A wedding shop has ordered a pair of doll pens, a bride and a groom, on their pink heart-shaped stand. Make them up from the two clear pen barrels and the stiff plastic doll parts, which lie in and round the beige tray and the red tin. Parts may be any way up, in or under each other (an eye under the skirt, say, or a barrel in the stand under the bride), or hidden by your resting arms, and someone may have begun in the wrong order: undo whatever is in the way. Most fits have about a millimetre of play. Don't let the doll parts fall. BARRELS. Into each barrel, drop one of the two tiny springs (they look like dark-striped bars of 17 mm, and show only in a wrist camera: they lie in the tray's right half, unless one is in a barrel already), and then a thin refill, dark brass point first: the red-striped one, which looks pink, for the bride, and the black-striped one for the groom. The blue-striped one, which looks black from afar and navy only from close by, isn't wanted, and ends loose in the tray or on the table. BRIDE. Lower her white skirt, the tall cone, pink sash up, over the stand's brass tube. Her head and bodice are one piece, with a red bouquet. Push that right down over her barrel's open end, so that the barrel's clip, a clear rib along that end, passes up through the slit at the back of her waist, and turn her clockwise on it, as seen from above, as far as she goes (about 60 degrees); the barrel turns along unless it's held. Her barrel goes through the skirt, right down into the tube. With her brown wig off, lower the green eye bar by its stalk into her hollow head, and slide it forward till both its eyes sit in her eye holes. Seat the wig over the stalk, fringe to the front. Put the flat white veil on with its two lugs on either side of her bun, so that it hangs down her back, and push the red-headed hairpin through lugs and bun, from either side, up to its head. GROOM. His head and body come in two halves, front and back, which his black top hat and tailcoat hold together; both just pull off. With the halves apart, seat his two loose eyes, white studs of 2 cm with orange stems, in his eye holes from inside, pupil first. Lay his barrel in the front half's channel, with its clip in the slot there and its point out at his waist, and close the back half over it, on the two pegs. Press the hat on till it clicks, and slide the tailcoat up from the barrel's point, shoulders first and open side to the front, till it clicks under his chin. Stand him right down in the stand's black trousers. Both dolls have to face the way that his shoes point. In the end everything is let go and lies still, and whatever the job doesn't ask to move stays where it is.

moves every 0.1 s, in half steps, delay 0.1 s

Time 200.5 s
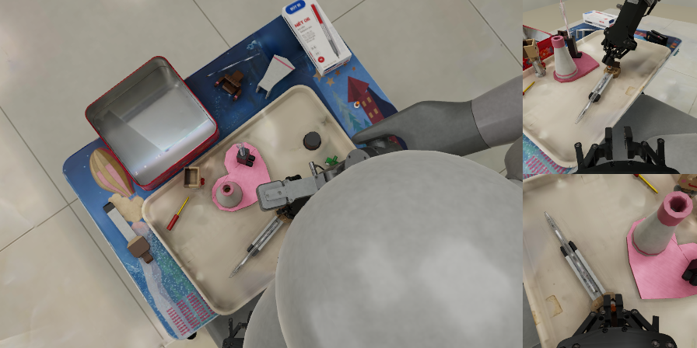C581 R504803283446582483468499595005e602699312 L494796237524534591597500474015e489699158

R499502497
hold
R500502496
hold
hold
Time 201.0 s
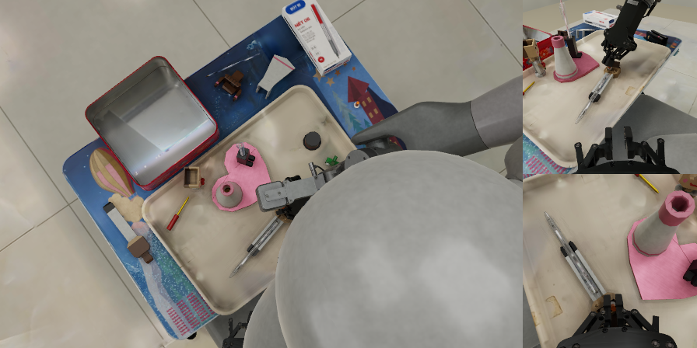C581 R504804283446582483468499595005e602700312 L494796237524534591597500474015e489699158

R500502500
hold
hold
R500502500
R500504500
R499508502
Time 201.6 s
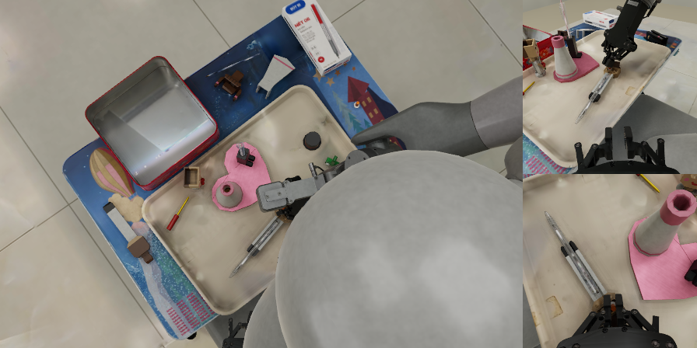C581 R504804283446582482468499595005e602700312 L494796237524534591597500474015e489699158

R500508500
R500508500
R500504500
hold
hold
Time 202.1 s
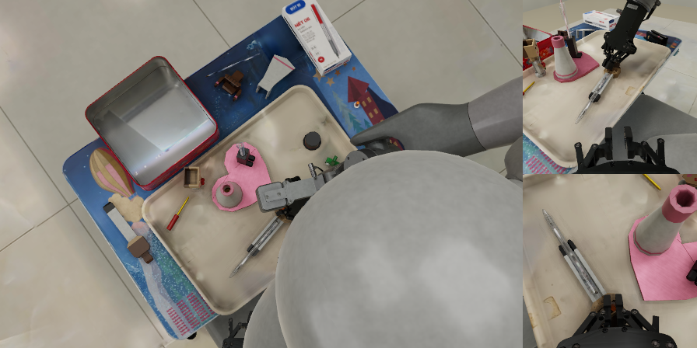C581 R504806283446582482468499595005e601700312 L494796237524534591597500474015e489699158

hold
R500500500500498500514
R500500500500498500506
hold
hold
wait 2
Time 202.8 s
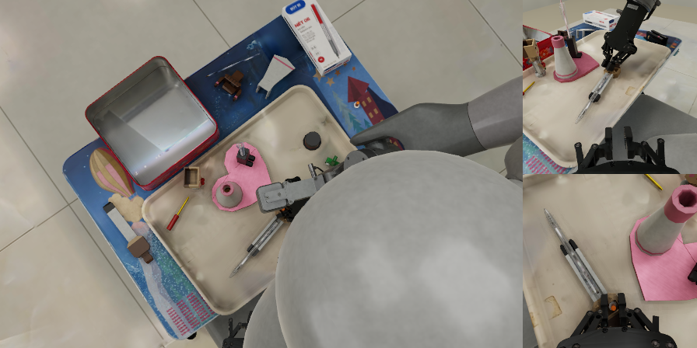C581 R504806283446582482468500595011e602700312 L494796237524534591597500474015e489699158

hold
R503478502
R510454504
R512442507
R510442506
R510442506
R510440506
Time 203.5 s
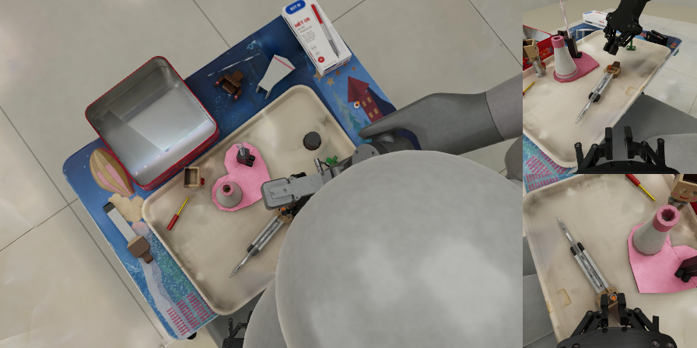C581 R507794283446582481467500594011e607695314 L494796237524534591597500474015e489699158

R506464509
R501488506
hold
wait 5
R517504525501490498500 L476500511500508500500
R533508549501478498500 L454500521500514500500
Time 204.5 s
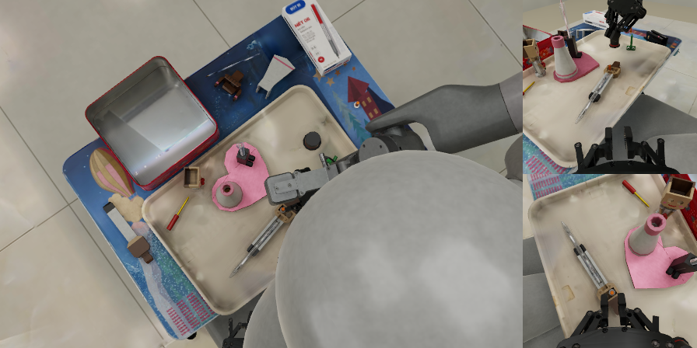C581 R508788284446582481466500594011e610690316 L494796237525534591596499474015e488699158

R538512564504478498500 L445498527501516503500
R538510564504478498500 L450498528502518501500
R539510562504474498500 L450496528502518501500
R539510562505476496500 L449500525502518501500
R539510562504478498500 L450500523500518500500
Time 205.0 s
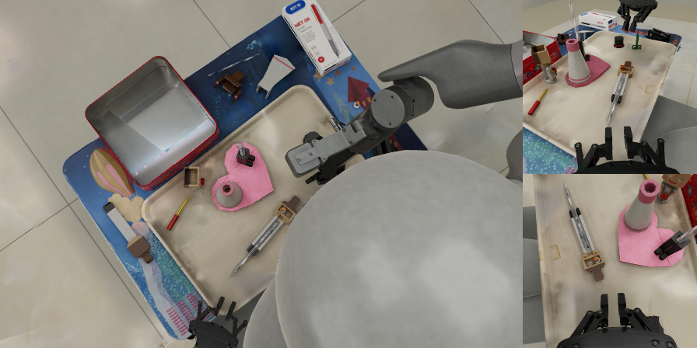C581 R517790298453583471446499584011e611683322 L480796243537534587592500461015e474702162

R539510562504476498500 L445502527499518502500
R540512560505478496500 L448500526500516500500
R537510561504478498500 L472500515502510501500
R542510562502474497500 L493502503
R540510560504476498500 L505502496
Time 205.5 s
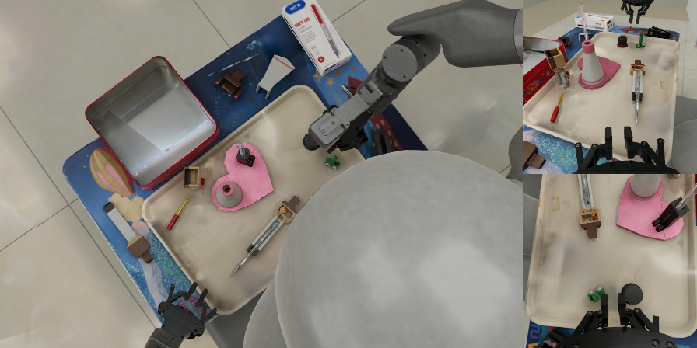C581 R528792313462585463429499571011e609679325 L469796249546534582587501451015e464705168

R534510559504478498500e489508503 L504500498
R538512557502476497500e485512502 L506500499
R531510552501480498500 L506500499
R519506533501488498500
R514504527503490499500
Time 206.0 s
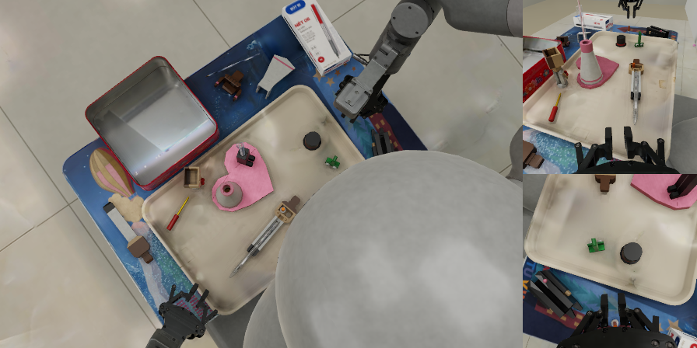C581 R537794327471586458417499555011e606680327 L469796248547534582587501450015e464705168

R517506525501486498500
R517506525501488498500
R512504522501490498500
R512504515501492498500
R509504513500494500500
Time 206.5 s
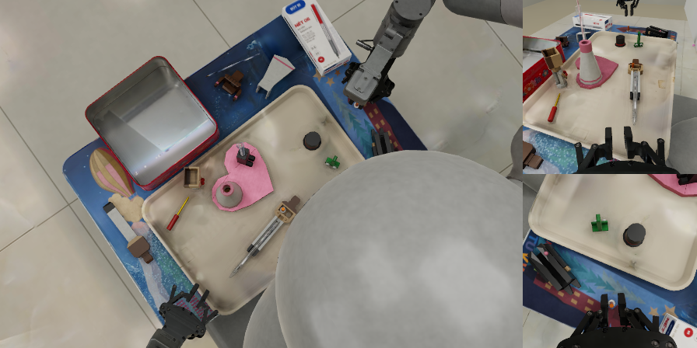C581 R541795333476587457412499548011e603681328 L470796248547534582587500450015e464705168

R508504510500494500500
R506504509
R507504507501494498500 Le512504500
R509504508501494498500 Le512504500
R506502506 L494500501
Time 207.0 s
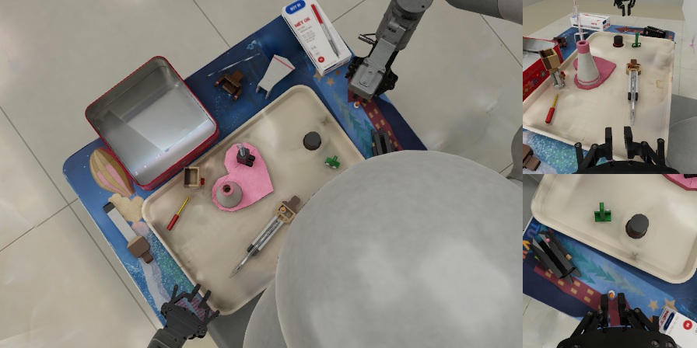C581 R542795336478587456410499544011e602681329 L470796248548534581586500449015e465705168

R503502502 L496500500
hold
hold
hold
R502502497
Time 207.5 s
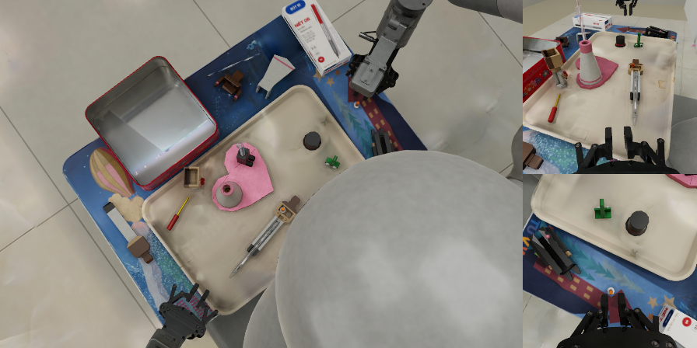C581 R543795337478587456410499544011e601681329 L469796248547534582587501450015e465705168

hold
hold
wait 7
R498518496
R497532493
R497534489
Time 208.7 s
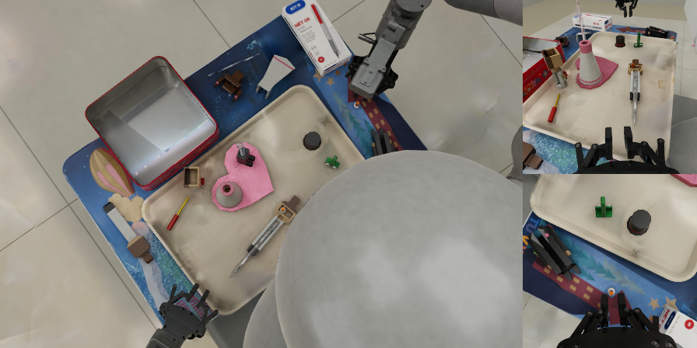C581 R543798336478587456410499543011e600683329 L470796248547534582587501450015e465705168

R498526492
R497520493
R499518494
R499516494
R499514497
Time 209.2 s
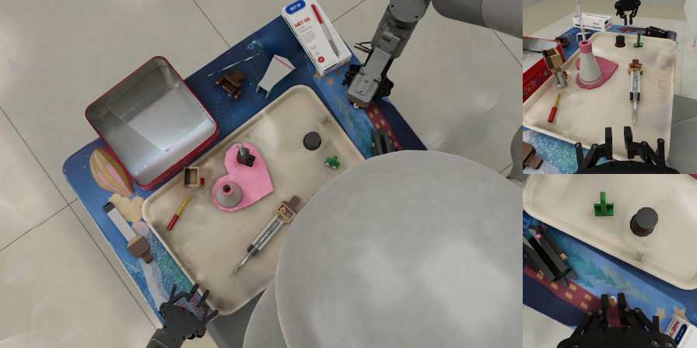C581 R542804334478587456410499543011e597686328 L470796248547534582587501450015e465705168

R498514496
R499510497
R499508497
R501508498
R499504497
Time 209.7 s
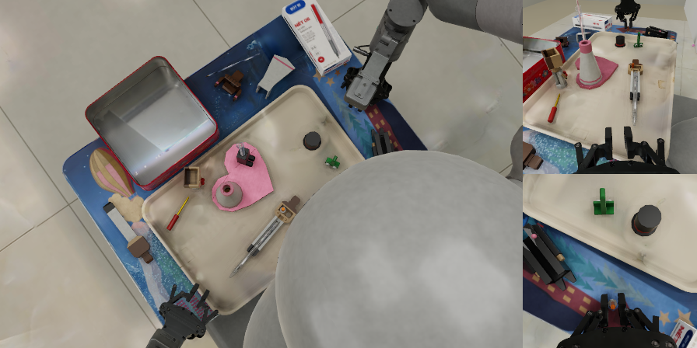C581 R542806334478587456410499543011e595688328 L470796248547534582587501450015e465705168

hold
R500500500499500502495
R500500500499500502495
R500502500500500500495
R498500499500500500495
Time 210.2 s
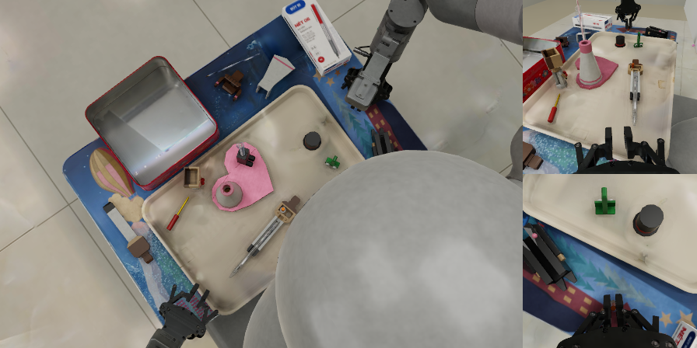C581 R542807334478587456410499543005e595688328 L470796248547534582587501450015e465705168

R498500499500500500495
hold
R500500500500500500504
hold
R496470495500498500500
R494440491500494500500
R477426469503482499500
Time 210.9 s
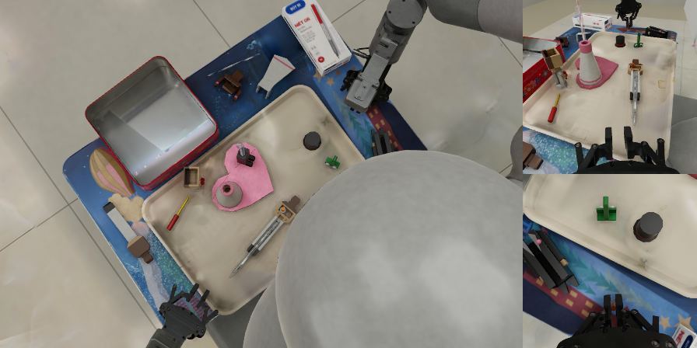C581 R542803332479587455409500541005e596687328 L470796248547534582587501450015e465705168

R461428442504470500500
R455448432503470502500
R463470442502474501500
R465480443503476499500
R475488465502486501500
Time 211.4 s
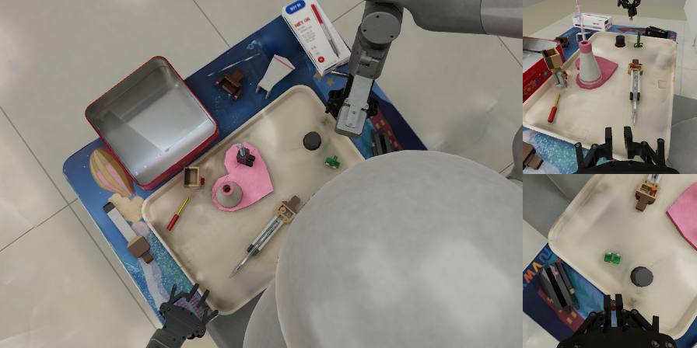C581 R533790318490588454402500520005e599682330 L470796248547534582587501450015e465705168

R476494464499486502500
R471498451501480498500
R458496436500476500500
R474498462499486502500
R476500464500486500500
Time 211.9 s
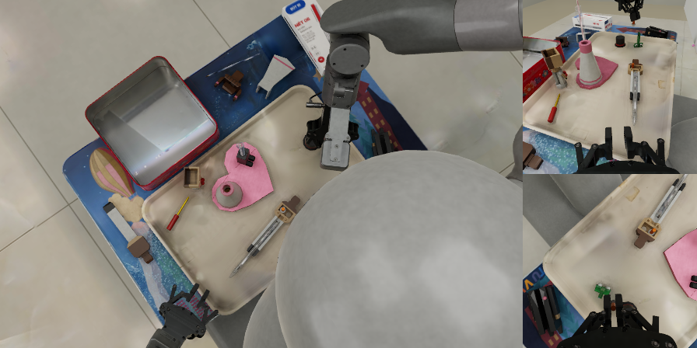C581 R526789306497588453400499505005e593685331 L470796248547534582587500450015e465705168

R471502451501480498500
R459498434499476502500
R476498464500486500500
R477508465500486500500
R471520456500480500500
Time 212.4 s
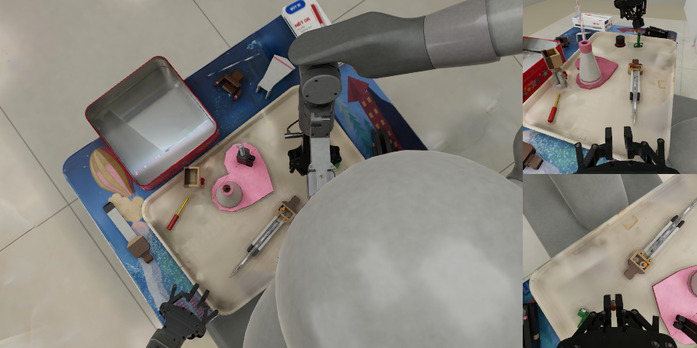C581 R519790295505588453401500490005e584689330 L470796248547534582587500450015e465705168

R467520444498478499500e432518495
R480514464498486499500e451504503
R484516480500488500500
R486522484500488500500
R485522479498490499500
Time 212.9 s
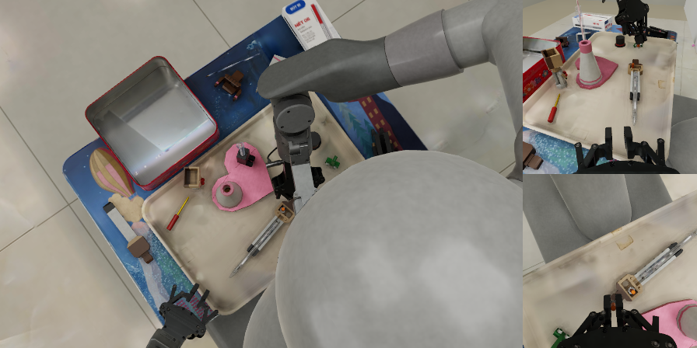C581 R513795285512588453403500476005e572693329 L470796248547534582587500450015e465705168

R490518482498492499500
R494514487500494500500
R495512490500494500500e476496501
R495512490e473494502
R493510496500494500500
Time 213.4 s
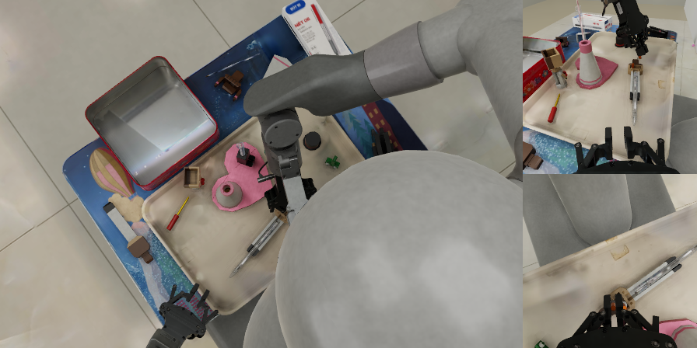C581 R511799281515587453405500470005e565695327 L470796248547534582587500450015e465705168

R496510495
R494508494500496500500
R498506496
hold
hold
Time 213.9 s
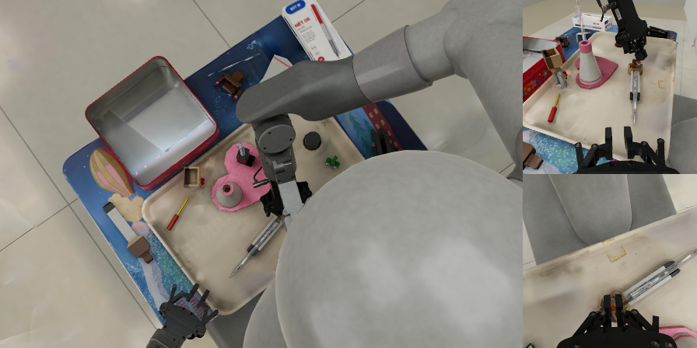C581 R510801280516587453406500467005e562695326 L470796248547534582587500450015e465705168

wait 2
R500508500
R500514500
R500514500
R500508500
R500506500
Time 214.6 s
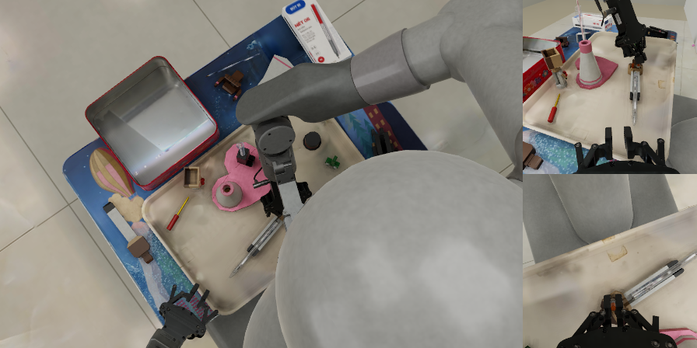C581 R510803280516587454406500467005e561696325 L470796248547534582587500450015e465705168

hold
hold
R498502499e491494504
Re490492505
R497500505
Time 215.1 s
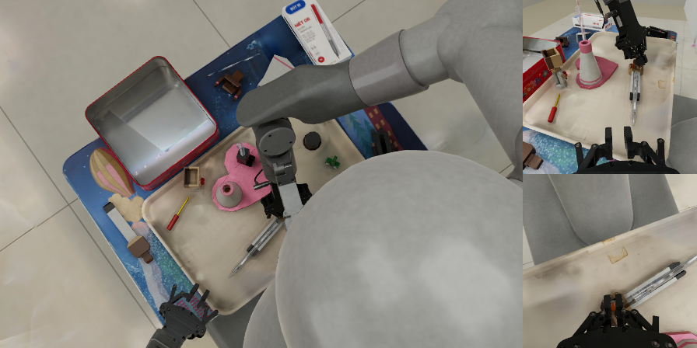C581 R510804279516587453406500466005e560696325 L470796248547534582587500450015e465705168

R498500503
R499502502
hold
hold
hold
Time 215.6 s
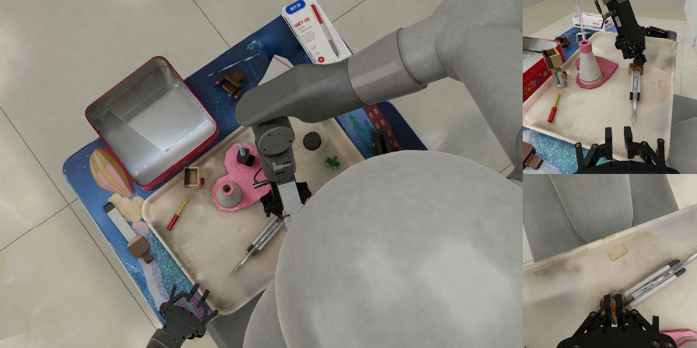C581 R510804280516587454406500467005e559696325 L470796248547534582587500450015e465705168

R501504498
R501508498
R502508497
R504508498
R504506498
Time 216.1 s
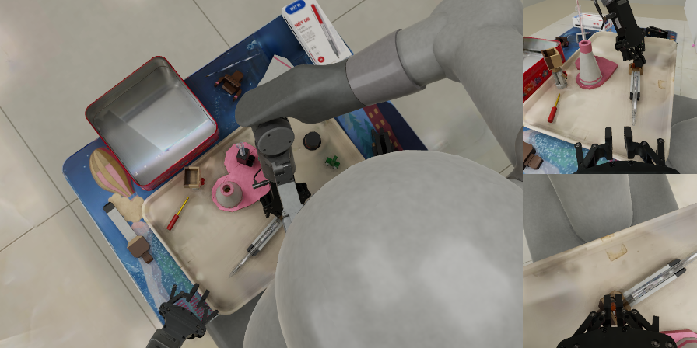C581 R509805280516587454406500467005e559696325 L470796248547534582587500450015e465705168

R503504499
R503502499
R503502499
R503502499
R503502499
R503502499
R501502498
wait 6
R503500499
R503500499500500500514
R501500498500500500507
hold
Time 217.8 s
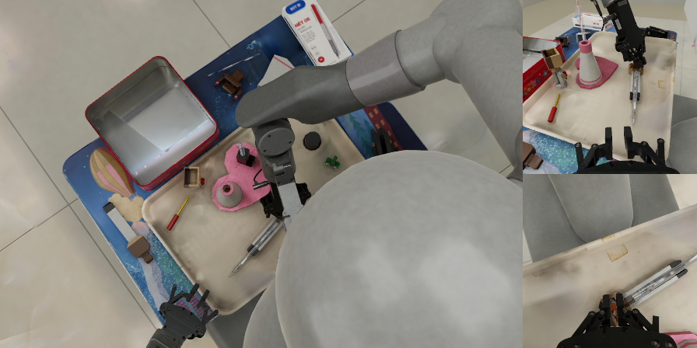C581 R510805280516587454406500466010e559696325 L470796248547534582587500450015e465705168

hold
hold
hold
R500476504
R497452508
R492440514
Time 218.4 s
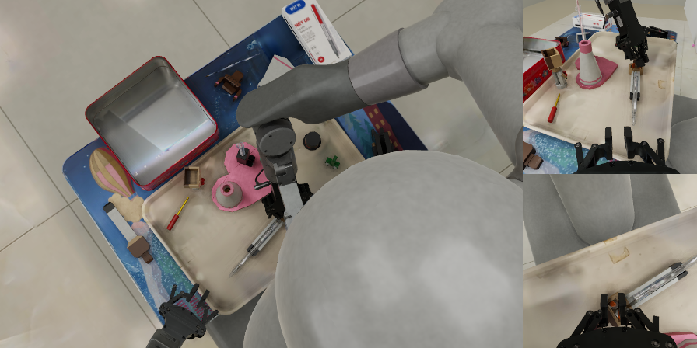C581 R510802280517587454406500466012e560695326 L470796248547534582587500450015e465705168

R492440514
R493440512
R493440512
R492464509e498474518
R494488506e492484509
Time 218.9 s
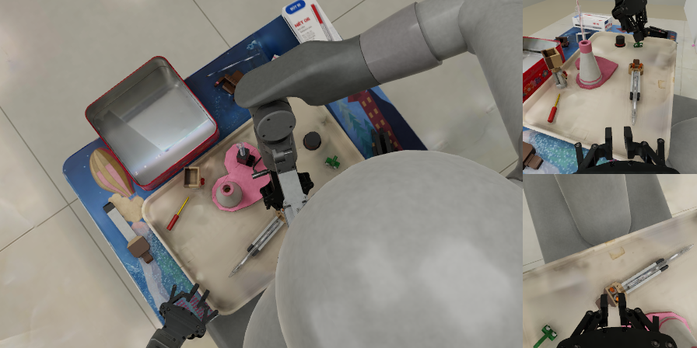C581 R509788282516587453406500467012e564689332 L470796248547534582587500450015e465705168

hold
hold
R498498496
R498498496
hold
hold
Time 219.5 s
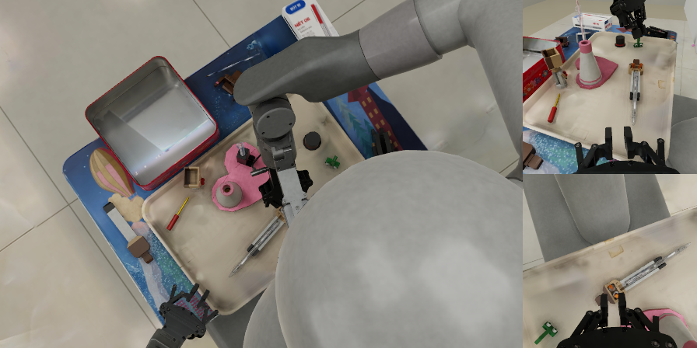C581 R509787282516587454406500467012e563687333 L470796248547534582587500450015e465705168

hold
R506518494502486501495
R513536487505474503495
R518546483506472501495
R521544482506472501495
R512526489503484502500
R512522489502486501500e477500495
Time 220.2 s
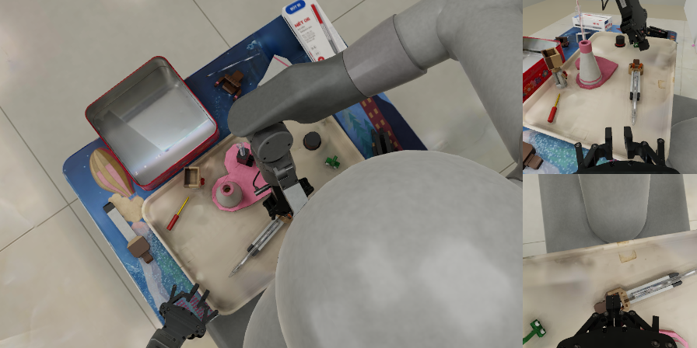C581 R512796280523590462415499448000e557690330 L470796248547534582587500450015e465705168

R513528491504482500500e472500492
R510526495506482501500
R508516495502488501504
R508516495500492500500
R504516498
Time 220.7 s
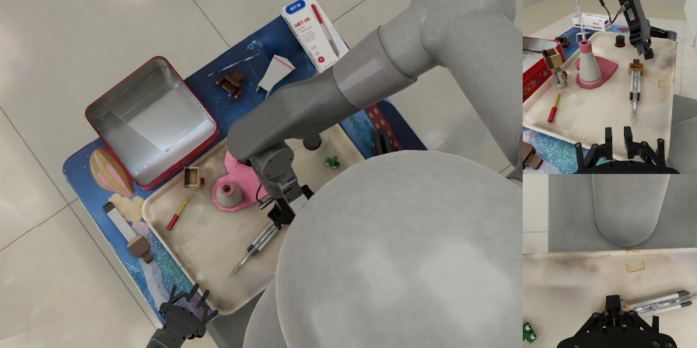C581 R514801278526591467422500438000e553691328 L470796248547534582587500450015e465705168

R505516496502496501500
R506514499
R504514498
R502516501
R503512499
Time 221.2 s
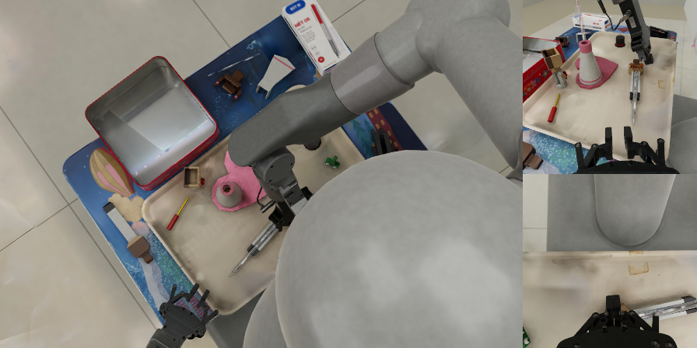C581 R514804277526591468423500436000e552692326 L470796248547534582587500450015e465705168

R503506499
hold
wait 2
R502502501
R499502502
R498502503
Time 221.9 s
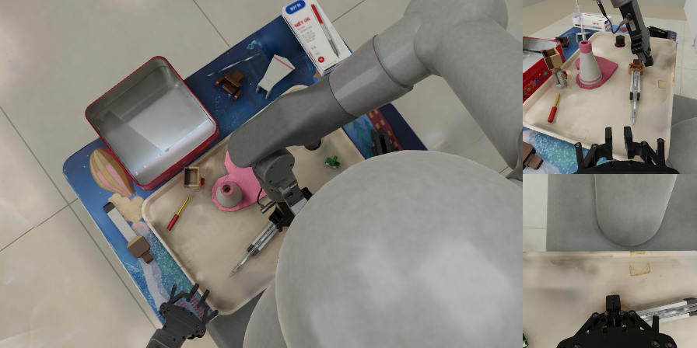C581 R514805277526591468423500436000e551693325 L470796248547534582587500450015e465705168

R495500504
R495500504
R496500502
R496500502
R495498504
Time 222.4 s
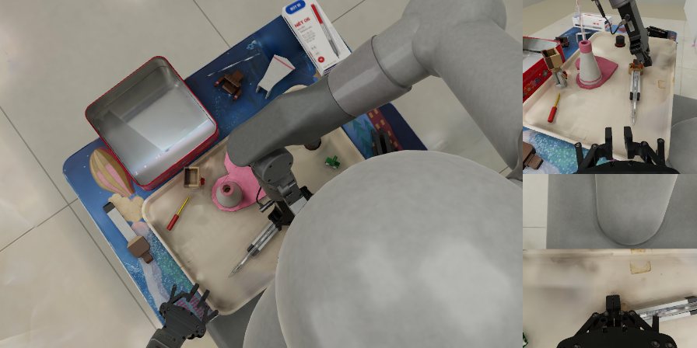C581 R514806278526591468423500436000e551693325 L470796248547534582587500450015e465705168

R493498503
R495500504
R495500504
R495498504
R495498504
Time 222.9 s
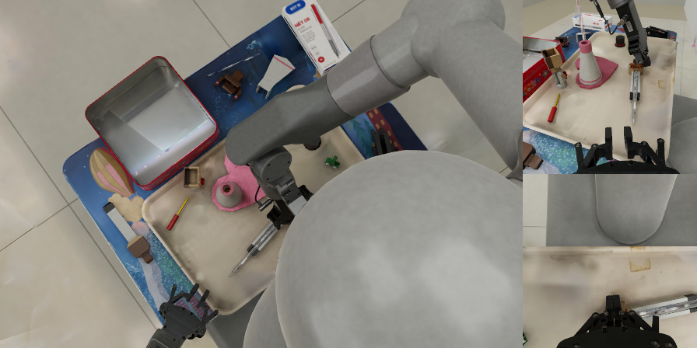C581 R513806278526591468423500436000e550693325 L470796248547534582587500450015e465705168

R495498504
R495500504
R495500504
R496498502
R496498502
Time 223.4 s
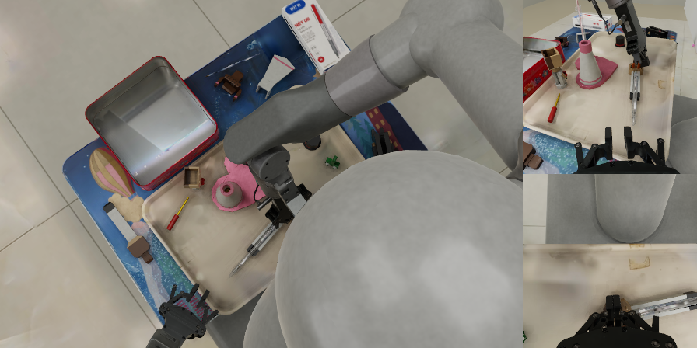C581 R513806279526591468423500436000e550693325 L470796248547534582587500450015e465705168

R496498502
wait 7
R504494498
R506488494
R504472498500500500530
R501460503500500500530
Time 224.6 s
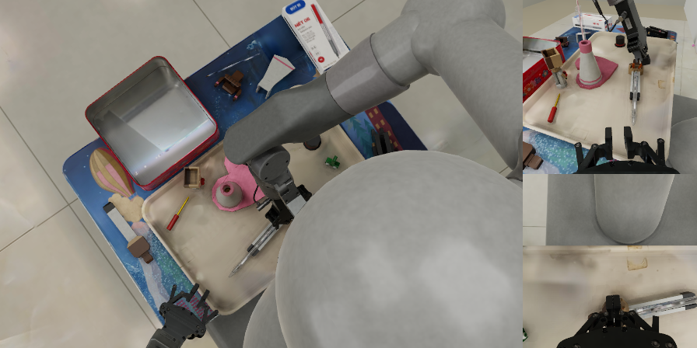C581 R513804278526591468423500436003e550692326 L470796248547534582587500450015e465705168

R495454508500500500523
R494454510500500500506
R495472508
R500492504
hold
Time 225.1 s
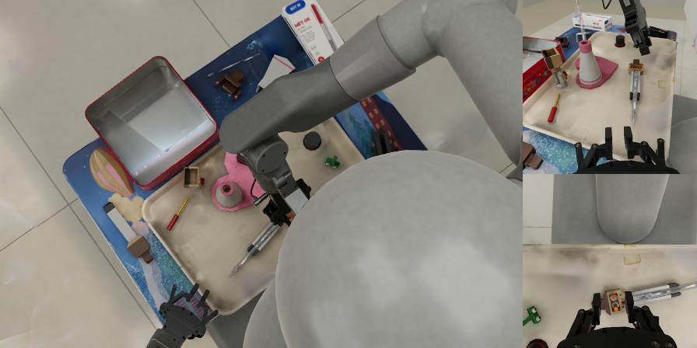C581 R511794279526591468424500436029e553687330 L470796248547534582587500450015e465705168

hold
R501510498500512504494
R499520497498524511494
R505524496499528513489
R506522494499528513489
R504520493498526511491
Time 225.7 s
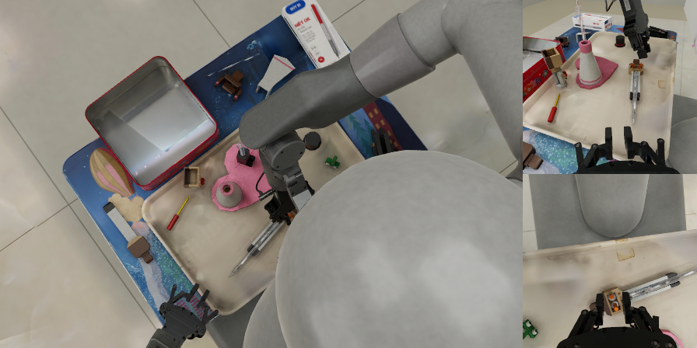C581 R511798279513593464414493449020e559688331 L470796248547534582587500450015e465705168

R503516495497522508500
R503514495497518508500
R503514495499516509500
R503514495499518509500
R503514495497518508500
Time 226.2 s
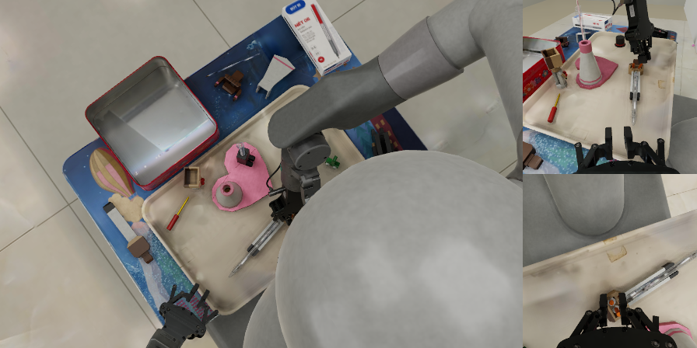C581 R511802279498593462407484466014e568690331 L470796248547534582587500450015e465705168

R504510498498510503500
R504504498
hold
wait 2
R500504500
R499508502
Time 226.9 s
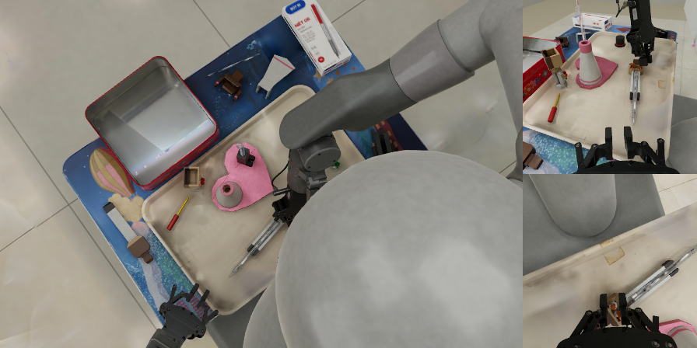C581 R511803278494592461406482472014e572691330 L470796248547534582587500450015e465705168

R496510502
R496508500
R497506498
R498504499
R499504497
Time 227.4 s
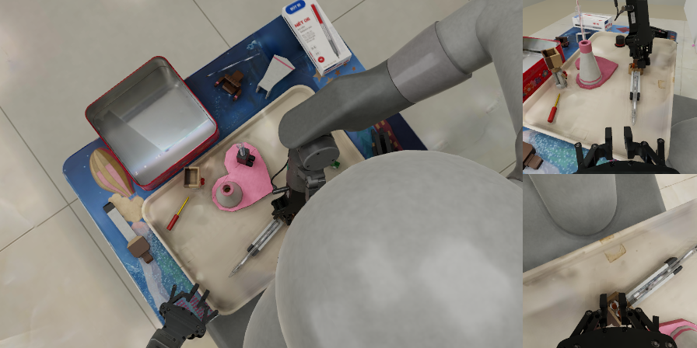C581 R511805279494592462406482472014e571692330 L470796248547534582587500450015e465705168

R498504499
R498502496
hold
hold
hold
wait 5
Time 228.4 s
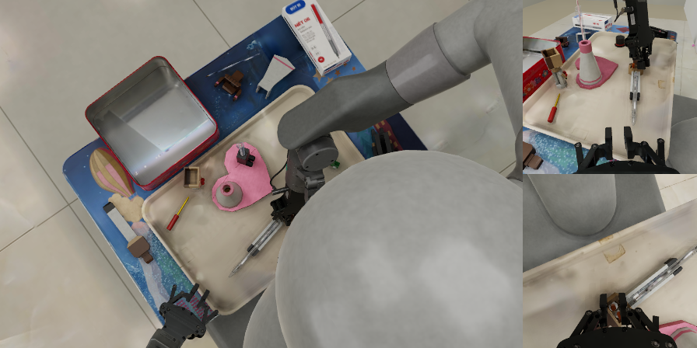C581 R510806279494592462406482472014e571692329 L470796248547534582587500450015e465705168

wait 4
R500500500500500500495
R500500500500500500495
R500500500500500500494
R500500500500500500495
R500500500500500500495
R500500500500500500495
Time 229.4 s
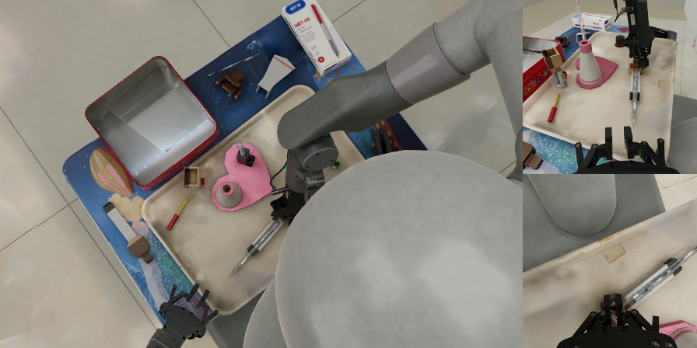C581 R510806279494592462406482472005e570692329 L470796248547534582587500450015e465705168

hold
hold
R500500500500500500504
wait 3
R502498501
hold
R502496501
hold
R501498503496500495500
R501498503492500490500
R494496506492500490500
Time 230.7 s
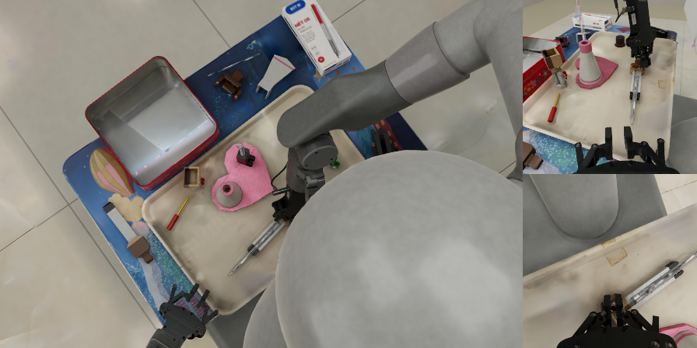C581 R511805278496591459405484472005e570692329 L470796248547534582587500450015e465705168

R492496505492500490500
R492498505490502489500
R492498505490502489500
R494498506492500490500
R494496506492500490500
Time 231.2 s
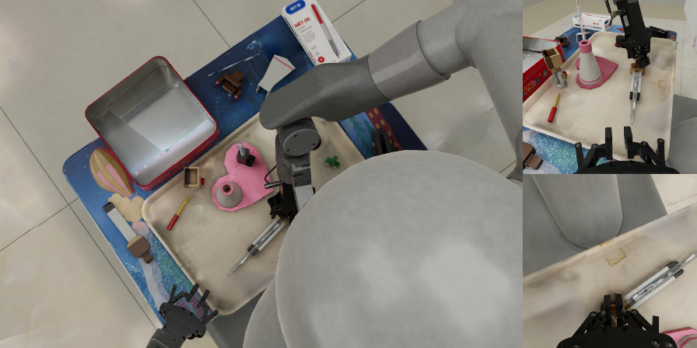C581 R511805278505587451404491474005e565693328 L470796248547534582587500450015e465705168

R494498506491500487500
R492498505491500487500
R493498503492500490500
R495498504490500489500
R497498501494502494500
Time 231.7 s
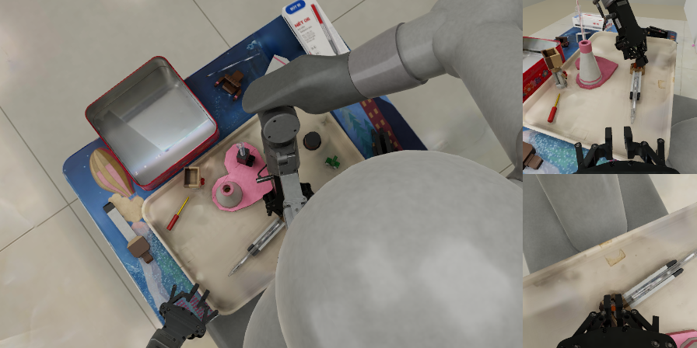C581 R510804279514581444404499473005e559695326 L470796248547534582587500450015e465705168

R496500500
hold
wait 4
R500500500
R501500498500502500500
hold
